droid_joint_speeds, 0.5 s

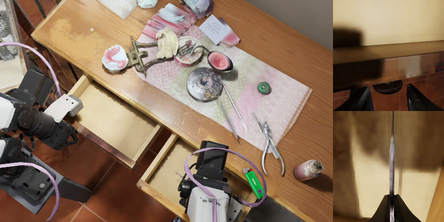R joints 21 89 27 -21 3 109, 203 -162 -27, 13 0 -99, -99 -2 -13, 4. L joints 11 75 5 -13 19 9, 124 198 -50, 16 -30 -94, -1 -95 31, 39. Camera 92 -133 887, 24 16 -96, 56 -83 0

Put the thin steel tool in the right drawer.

[0.01, 0.26, -0.10, 0.38, 0.02, 0.03, 1.00, 0.00, 0.00, 0.00, 0.00, 0.00, 0.00, 0.57]
